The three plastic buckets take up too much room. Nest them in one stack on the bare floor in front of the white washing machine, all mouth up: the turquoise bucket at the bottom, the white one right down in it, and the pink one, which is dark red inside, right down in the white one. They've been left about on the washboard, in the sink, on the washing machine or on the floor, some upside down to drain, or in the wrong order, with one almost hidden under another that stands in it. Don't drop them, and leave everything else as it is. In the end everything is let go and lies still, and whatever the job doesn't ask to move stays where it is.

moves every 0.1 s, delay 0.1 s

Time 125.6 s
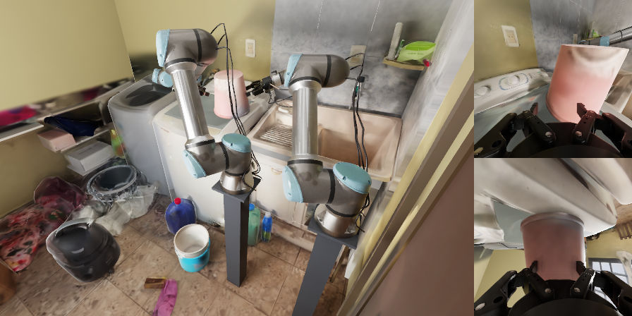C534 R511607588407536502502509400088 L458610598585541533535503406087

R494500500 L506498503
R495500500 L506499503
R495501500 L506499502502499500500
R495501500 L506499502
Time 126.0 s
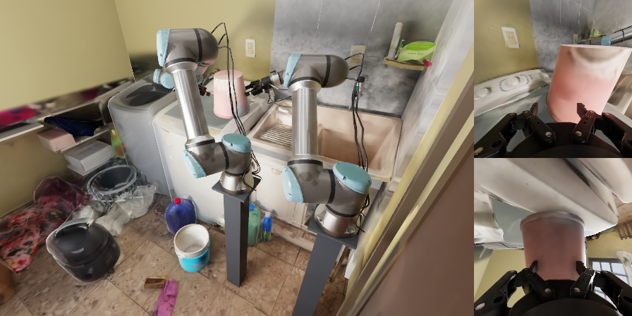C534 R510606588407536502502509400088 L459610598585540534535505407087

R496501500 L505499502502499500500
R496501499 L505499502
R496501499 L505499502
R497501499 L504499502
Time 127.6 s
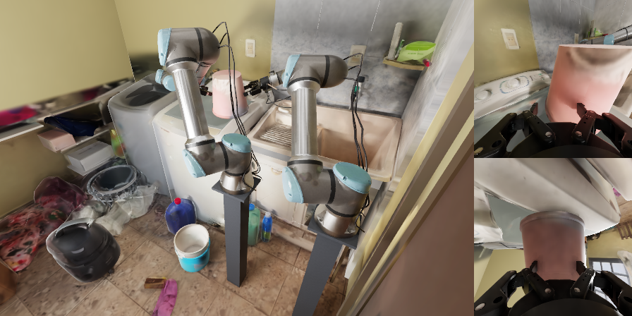C534 R508607588407536502501509400088 L462610599584540536537507407087

R498500499 L504499501
R498500499 L504500501
R497500499 L504500501
R497500499 L504500501
R498500499 L504500501
R498500499 L504500501
R498500499 L504500501
R497500499 L504500501
R497500499 L504500501
R498497499 L504498501
R498495499 L504496501
R498489499 L504493501
R498483498 L504490501
R497478499 L504487501
R497473499 L504486502
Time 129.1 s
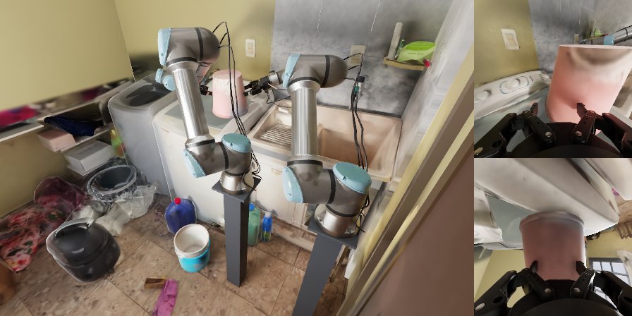C534 R508606588407536502501509400088 L462609599584540536536507407087

R497472499 L505486502
R497472499 L505486502
R497472500 L505486502
R497472501 L505486502
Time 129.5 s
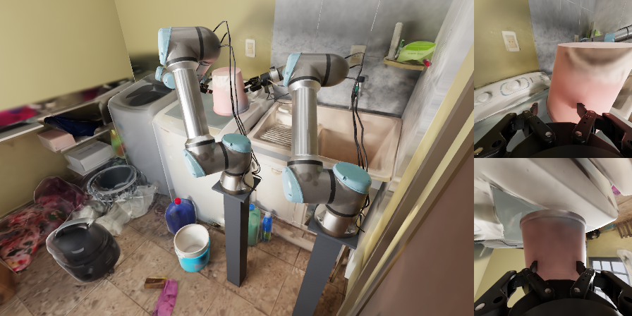C534 R508600588407536502501509400088 L462606599584540536536507407087

R498473501 L505487502
R498474500 L505487503
R498478500 L505489502
R498479499 L505490502
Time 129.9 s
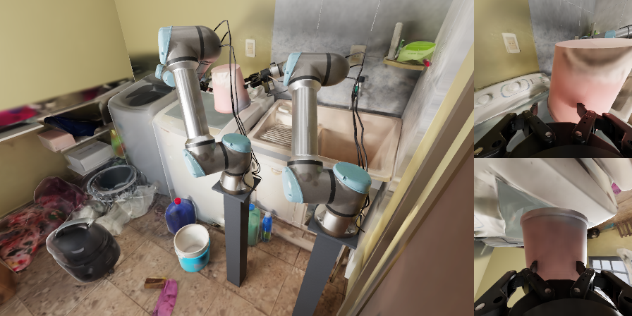C534 R508595588407536502501509400088 L463604599584540536536507407087

R498480499 L505491502
R498481499 L505492502
R498481499 L505492502
R498482499 L504493502
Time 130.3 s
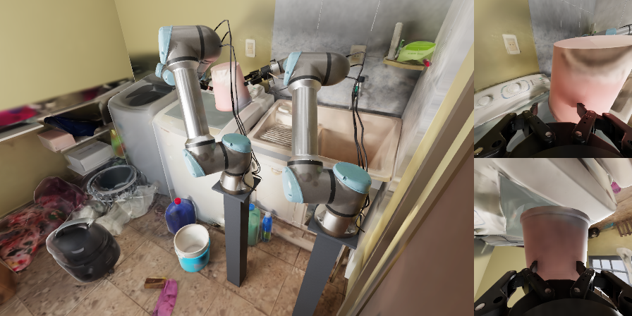C534 R508591588407536502502509400088 L463602600584540536536507407087

R498483499 L504493502
R498484499 L504493502
R498486499 L504494502
R498487499 L504494502
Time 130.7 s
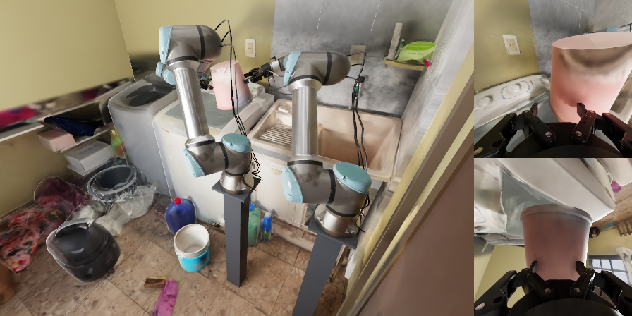C534 R508588588407536502502509400088 L464601600584540536536507407087

R498488499 L503495501
R498489499 L503495501
R498489499 L503495501
R498489499 L503495501
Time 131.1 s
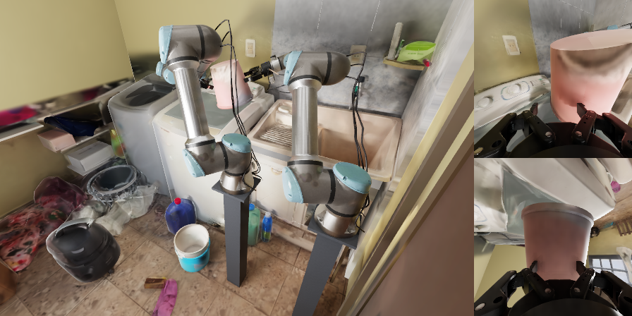C534 R508586588407536502502509400088 L464600600584540536536507407087

R498490499 L503495502
R499490500 L502496501
R500491500 L501497501
R500492500 L500498501
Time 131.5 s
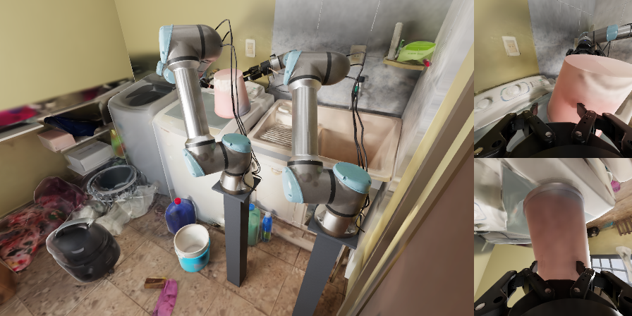C534 R507585588407536501502509400088 L465599600585540536536507407087

R500492500 L500498501
R500492499 L500498501
R500491499
R500491499
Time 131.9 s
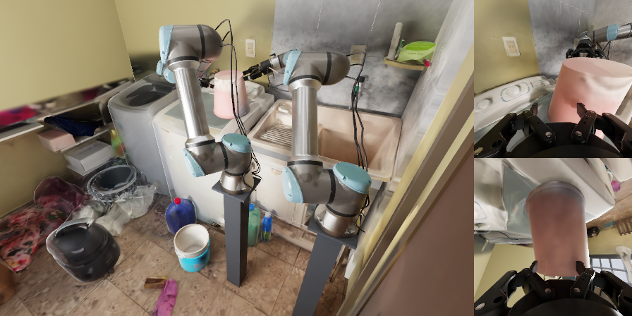C534 R507584588407536501502509400088 L465599600585540536536507407087

R500491500 L500499500
R501491500 L501499500
R501491500 L501499500
R501492500
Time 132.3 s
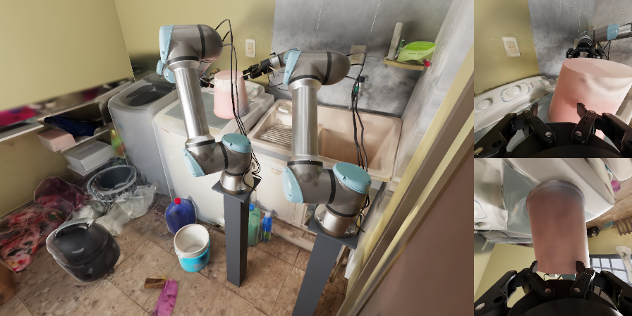C534 R507583588407536501502509400088 L465598601585539536536507407087

R501493500
R501494500
R501494500
R500495500
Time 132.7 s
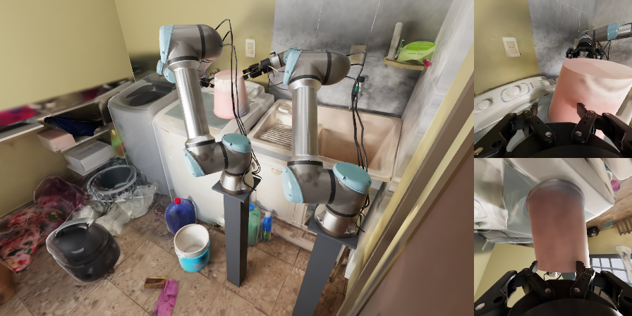C534 R507582588407536501502509400088 L465598601585539536536507407087

R500495499
R500496499
R500498500
hold
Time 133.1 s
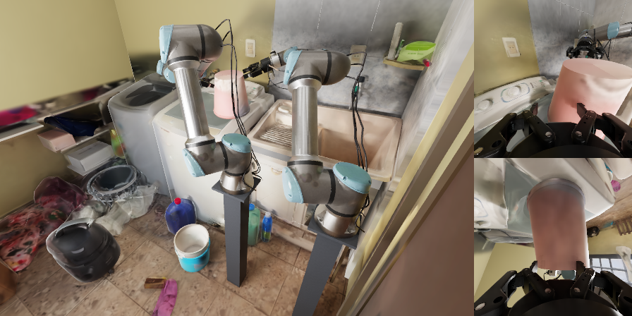C534 R507581588407536502502509400088 L465598601585539536536507407087

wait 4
R502506500500499502500 L494502499500499501500
R504510500500499503500 L489505499500498502500
R505512500500499503500 L487507498500497502500
R506516501499498504500 L487507498500497502500
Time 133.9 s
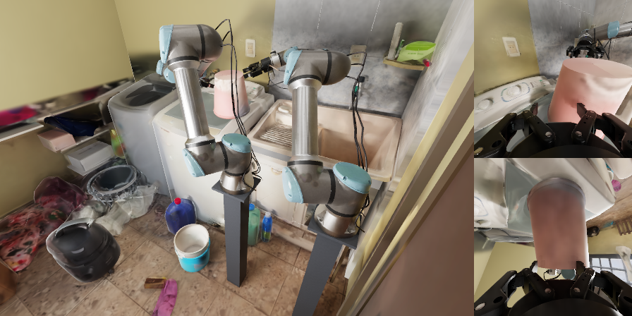C534 R507581588406535501502510401088 L464599600584540536536507407087

R507519501499498505500 L488508498
R507522501499498505500 L490508499
R507522501499498506500 L491509499499498501500
R507523501499498506500 L490511498499498501500
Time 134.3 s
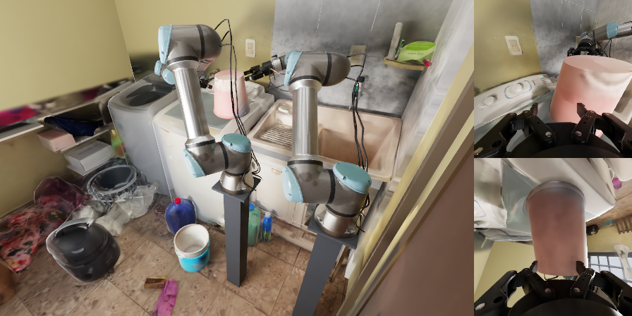C534 R509585588405532500503509401088 L462600600583541538538508408087

R506524501499498506500 L489513497498497502500
R505524501500497506500 L488515497498497502500
R504524501500497506500 L488517496498496502500
R503525501500497506500 L490516497498497502500
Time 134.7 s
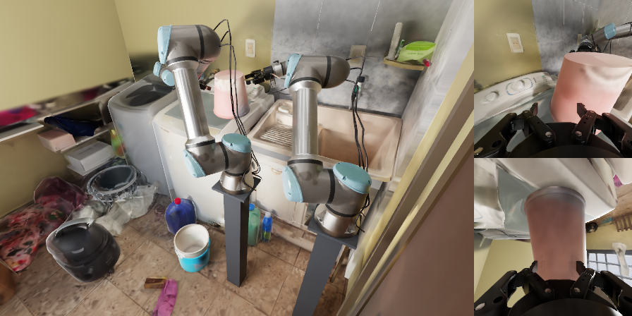C534 R510590588404527498505509401088 L459602599582543539540508409087

R502524501499498506500 L492515497499497502500
R501519501499498504500 L494511498
R500518500499499504500 L495510498
R499517500499499504500 L496509498
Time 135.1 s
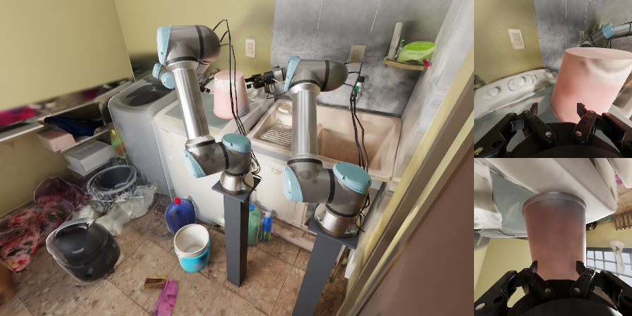C534 R511595588403523496506509401088 L458605599580544541542507410087

R499516500500499504500 L497508499499499501500
R497516500500499504500 L498510499
R497515500500498503500 L498511498499498501500
R496514500500498503500 L498511498
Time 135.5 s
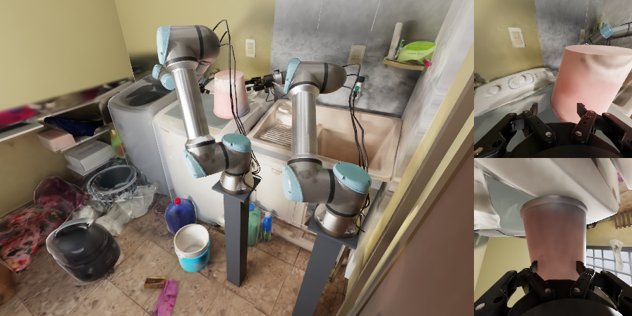C534 R511598588402519495507510401088 L457607598579545541542508410087

R496513500499498503500 L499511498499498501500
R494510499 L500510498
R494507499 L502510499499498501500
R494505499 L503509499
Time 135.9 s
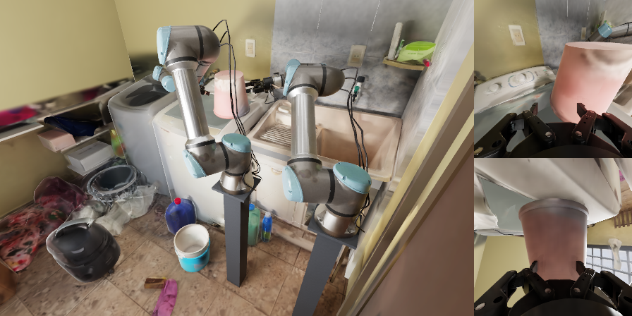C534 R510601588402517494508509401088 L457609598578546542544507410087

R494504499 L504508500499498501500
R495503499 L504507500
R496503499 L503506500
R496503499 L503504500
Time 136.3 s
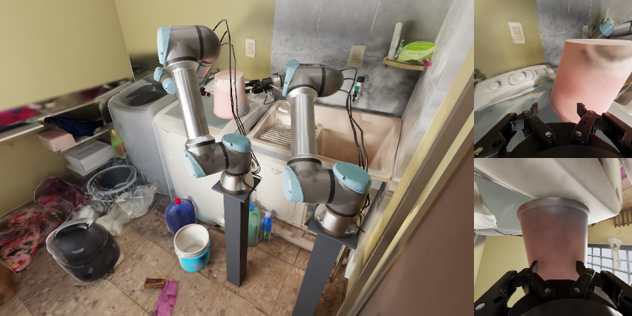C534 R509601588402517493508509401088 L458611598577547543545507411087

R495503499 L503503500
R495503499 L504503500499499500500
R495502499 L504502500
R495502499 L504502500
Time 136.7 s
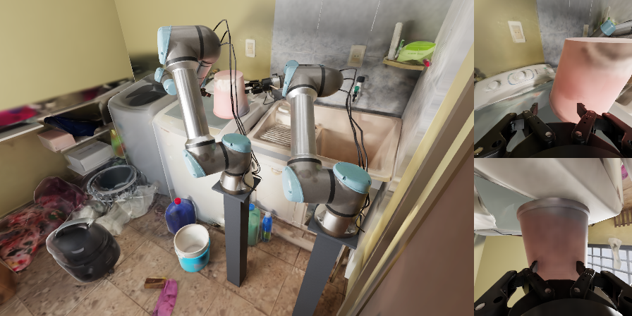C534 R508602588402517493508509401088 L458612598577547543546507411087

R495501499 L503501500
R495501499 L503500500
R496500499 L503500500
R496500498 L504499501
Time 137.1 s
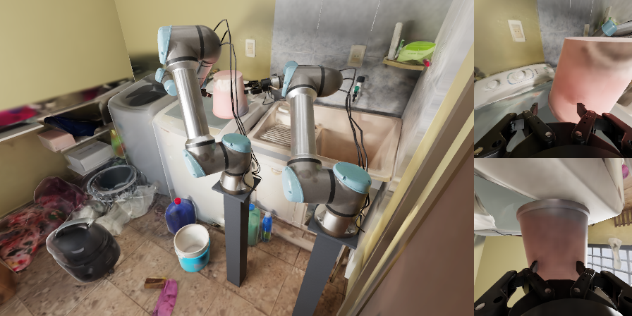C534 R507602588402516493508509401088 L459612598577547543546506411087

R497500498 L503499501
R497500498 L503499501
R498500499 L503499501
R498500499 L504499500
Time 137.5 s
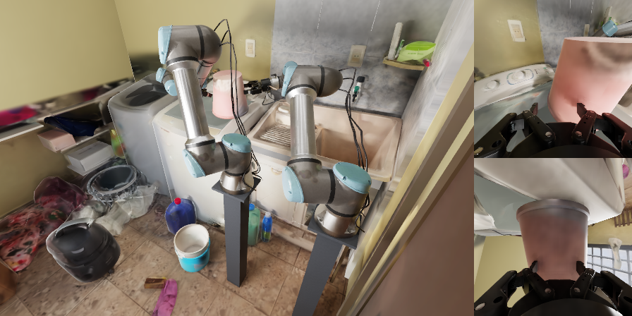C534 R506603588402516493508509401088 L460612598577547543546506411087

R498500499 L503499500
R498500499 L503500500
R498500499
hold
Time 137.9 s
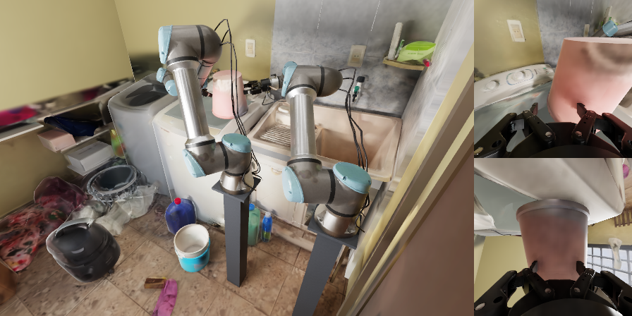C534 R506603588402516493508509401088 L461612598577547543546506411087

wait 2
R498499499 L502500500
R498500499 L503500500
R498500499 L503500500
R498500500 L503500500
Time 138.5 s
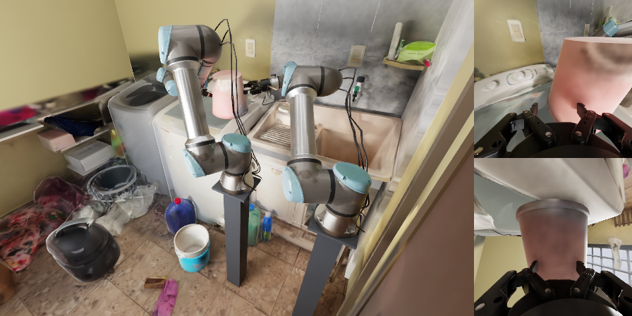C534 R506603588402517493508509401088 L461612598577547544546507412087

R498500500 L503500500
R498500500 L502500500
R498500500 L502500500
R498500500 L502500500
R498500500 L502500500
R498500500 L503500500
R498500500 L503500500
R498500500 L503500500
R498500500 L502500500
R498500500 L502500500
R498500500 L502500500
R498498500 L503498500
R497497499 L503497500
R497494499 L503494500
R497492499 L503492500
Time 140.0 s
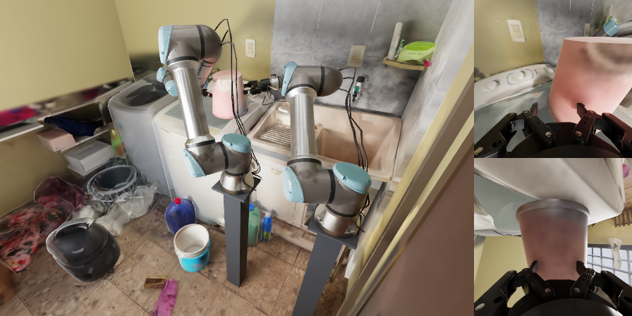C534 R506603588402517493508509401088 L461612598576547544546507412087

R497490499 L502490500
R497490499 L502490500
R498492499 L502491500
R498494499 L501493500
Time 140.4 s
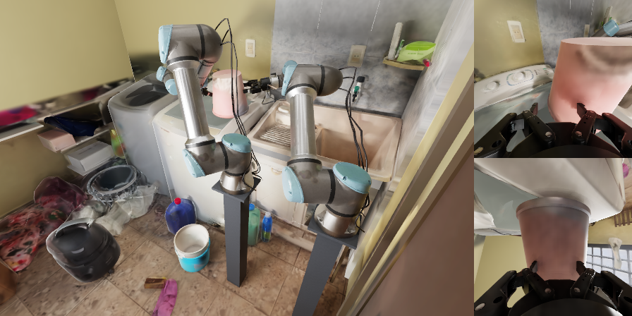C534 R506601588402517493508509401088 L461610597577547543546506412087

R498496499 L501495500
R498497500 L501497501
R498498500 L501497501
R498499500 L501498501
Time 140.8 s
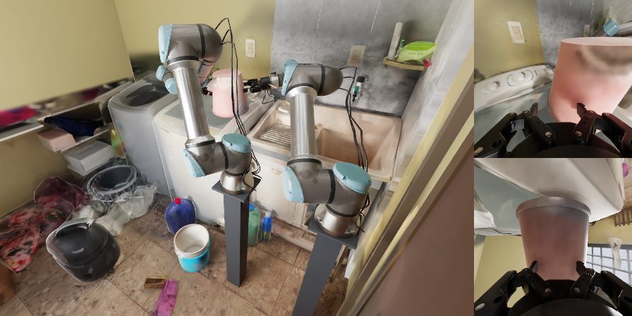C534 R506600588402517493508509401088 L461609597577547543546506412087

R498499500 L501498501
R498499500 L501498501
R498499500 L501498501
R498499500 L501498501
L502498501
L502498501
L502498501
L502498501
R498496499498501500500 L502494500
R497491499495501500500 L502490500
R497487498491502499500 L502485499
R497484498487502499500 L501482499
R497482498483503499500 L501479499
R497480498480503499500 L501478499
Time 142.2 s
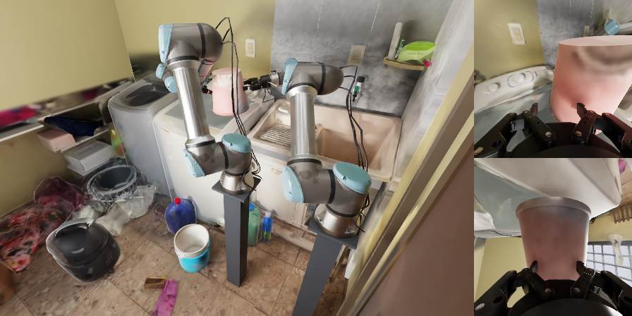C534 R506597587402517494507502400088 L461607597577548543546506412087

R497478498476504499500 L501476499
R496477498473504498500 L501475498
R496478497471505498500 L501476498
R496479497469505498500 L501477498
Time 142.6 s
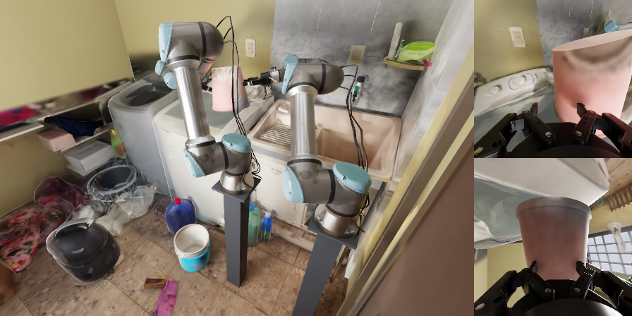C534 R506592587402517494503483401088 L461602597577548543546506412087

R497482497468505498500 L501480499
R497484498467505498500 L501482499
R497487498468505498500 L501486500
R497490499470505498500 L501489500
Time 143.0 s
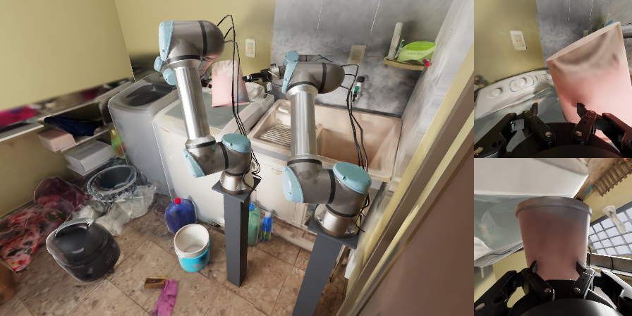C534 R505588587402516494499458409088 L461598596577548543546506412087

R497494499473504498500 L501492500
R497496499477503498500 L501494500
R497497499484502499500 L501495500
R497499499490501499500 L501496501
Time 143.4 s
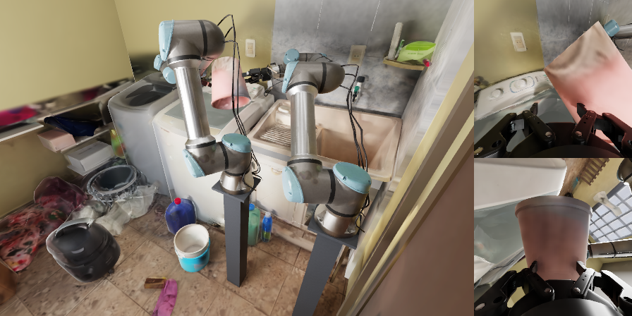C534 R505586587402516494495439421088 L461596596577548543546506412087

R497501499494501499500 L501497501
R497502499497500500500 L501497501
R498502499 L501498501
R498500499 L501498501
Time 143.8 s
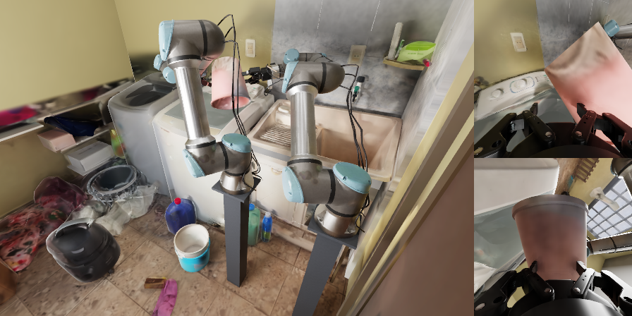C534 R505586587402517494493434426088 L461596596577548543546506412087

R498500499 L501498501
R498500499 L501498501
R498501500 L501498501
R498502500 L501498501
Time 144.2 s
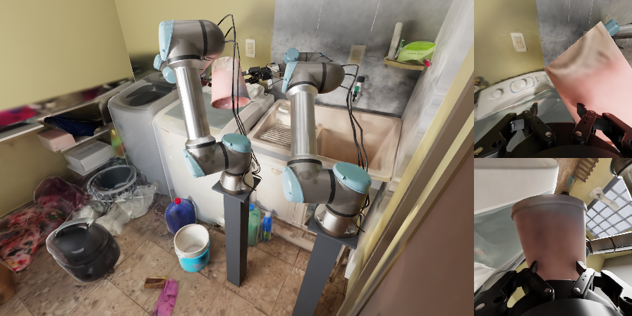C534 R505585586402516494494434426088 L461596596577548543546506412087

R498502500 L501498500
R498502500 L501498500
R498502500 L501498500
R498502500496500500500 L502498501
R497503500492501499500 L502498501
R497503500487502499500 L502499501
R497503500483503499500 L502499501
R498504499478503498500 L502500501
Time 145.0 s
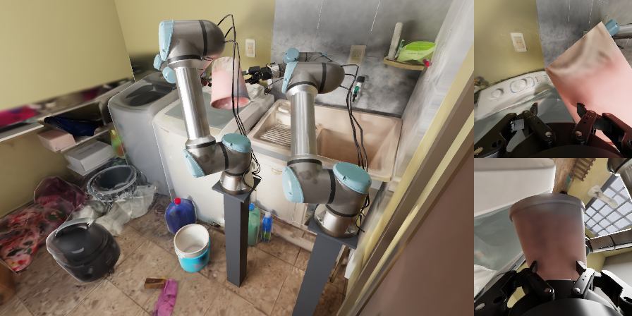C534 R505586586402516494493430429088 L461596596577548543546506412088

R498504499475504498500 L502501501
R498505499473504498500 L502504501
R498508500472504498500 L502506501
R498510500472504498500 L502509501
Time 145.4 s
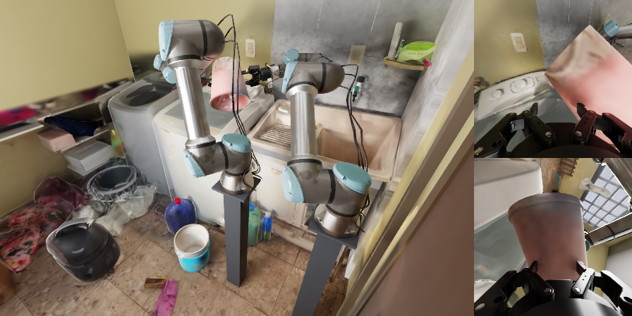C534 R505586586402517494490417445088 L461596596576547544546507412087

R498512500474504498500 L503511501
R498513501477503498500 L503511501
R499513501480503499500 L503511502
R499513501483503499500 L503510502
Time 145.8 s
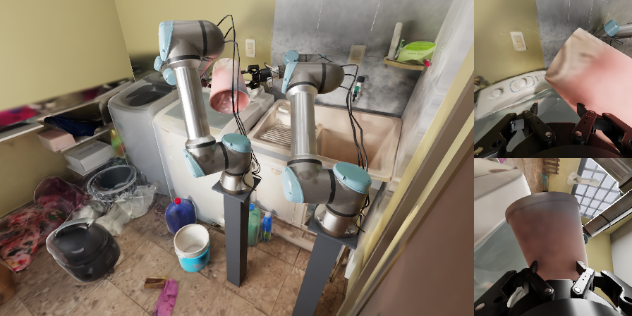C534 R505588587402517494487408464088 L461598596576547544546507412087

R499513500485502499500 L502510502
R499512500487502499500 L502509502
R499511500489502499500 L503508501
R499511501489502499500 L503508501
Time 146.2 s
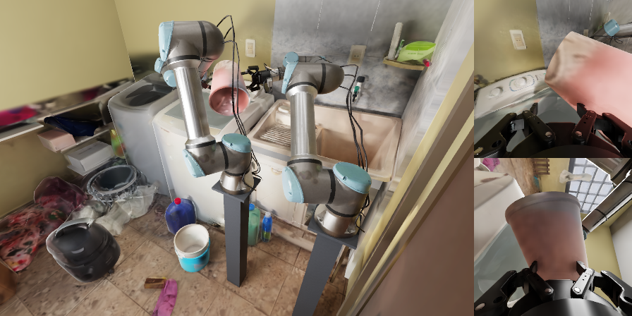C534 R505590587402517494485404476088 L461600597576547544546507412087

R499510501489501499500 L503507501
R499508500489501499500 L503506501
R499508500490501500500 L502506501
R499508500490501500500 L502506501
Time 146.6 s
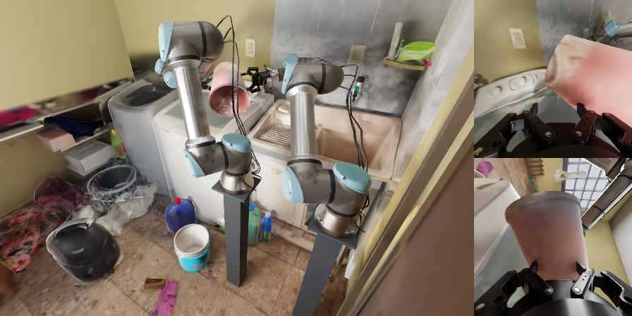C534 R505592587402517494484402485088 L461602597576547544546507412087

R499507501491501500500 L502505501
R499506501493501500500 L502504501
R499506501492501499500 L502504501
R499506501492501499500 L502504501
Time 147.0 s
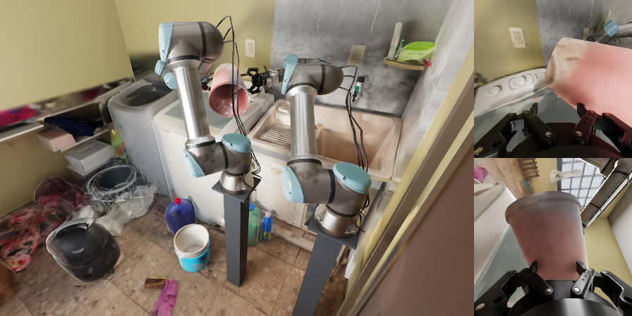C534 R505593587402516493484402492088 L461603597576547544546507412087

R499506501491502499500 L503505501
R499507500490502499500 L502505501
R499507500491502499500 L502505501
R499506500490501499500 L502504502
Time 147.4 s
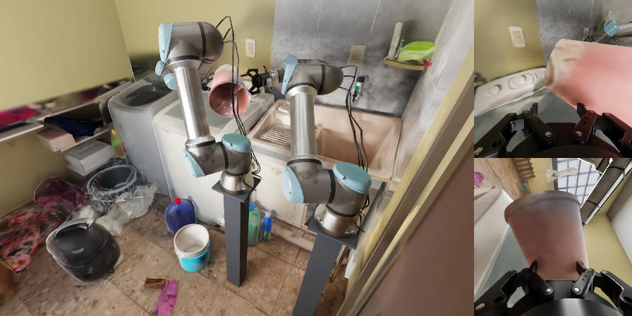C534 R505594587402517494483401499088 L461604597576547544546507412087

R499505500490501500500 L502504502
R499505500490501500500 L502504501
R499504500493501500500 L502503501
R499504500495501500500 L502503501
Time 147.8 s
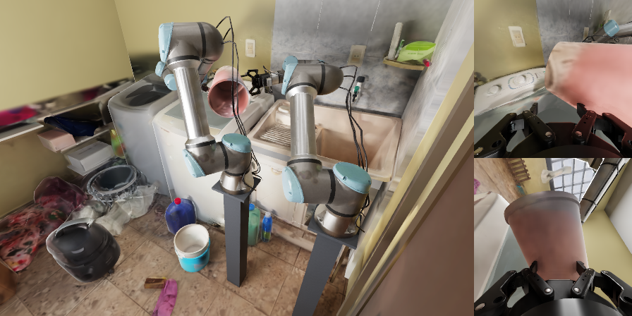C534 R505595587402517493483402507088 L461604597576547544546507412087

R499503501 L502502501
R499503500 L502502501
L502501501
L502501500
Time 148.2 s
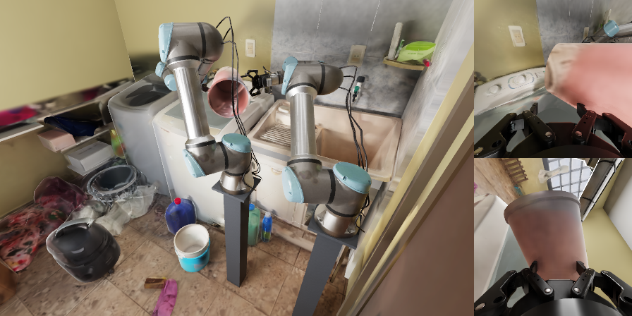C534 R505596587402516494483402510088 L461605597576547544546507412087

L502500500
L502500500
L502500501
L502500501
L502500501
L502500501
L502500501
R498499500497500500500 L503498500
R498497500495500499500 L503497500
R498498500493501499500 L503498500
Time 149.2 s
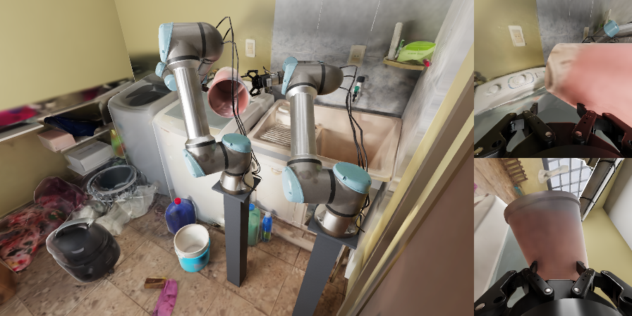C534 R505596587402516494483402511088 L461605597576547544546506412087

R498500500491501499500 L503499501
R498503500490501499500 L503500501
R498504500490501500500 L503502501
R498504500492501500500 L503502501
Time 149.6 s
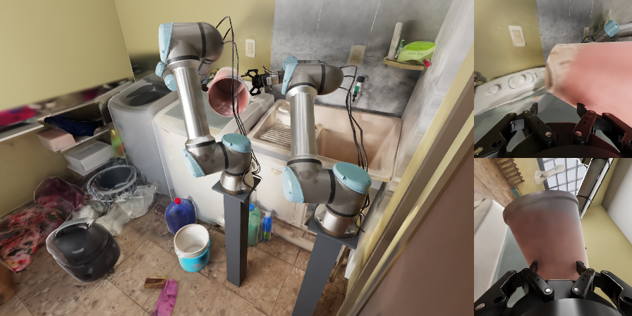C534 R505595587402517494482403517088 L461605597576547544546507412087

R498505500487502499500 L503502501
R498505500481503499500 L503502501
R498505500476504498500 L503503501
R498505500472505498500 L503503501
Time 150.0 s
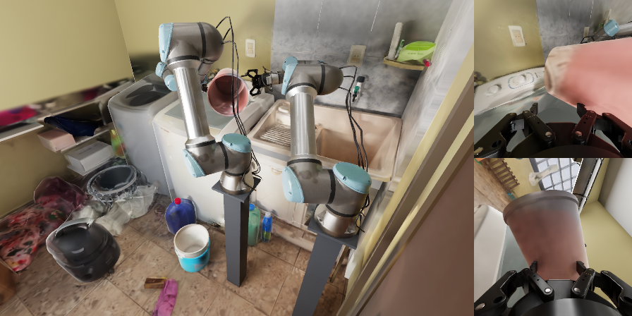C534 R505596587402517494482406527088 L461605597576547544546507412087

R498505500470505498500 L503503501
R498504499469505498500 L503502501
R498503499469505498500 L503502501
R498503499468505498500 L503502501
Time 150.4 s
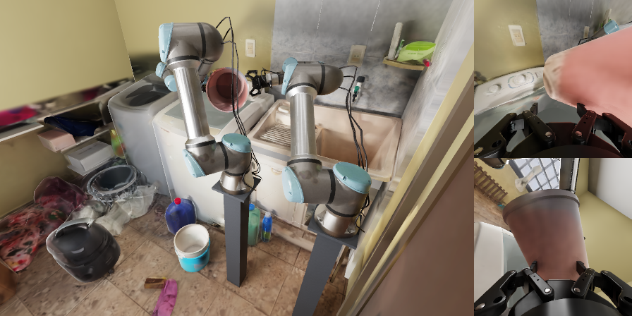C534 R505596587402517494483415550088 L461606597576548544546507412087

R498502499468505498500 L503502501
R500500500500500500500 L500500500
hold
R500500500505499500500
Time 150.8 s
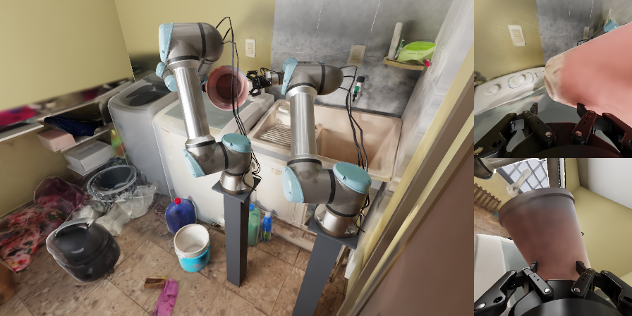C534 R505597587402517494483422561088 L461606597576547544546507412087

R500500500505499500500
R499500500 L501500501
R498500499 L502500501500500500500
R497500499 L502501502
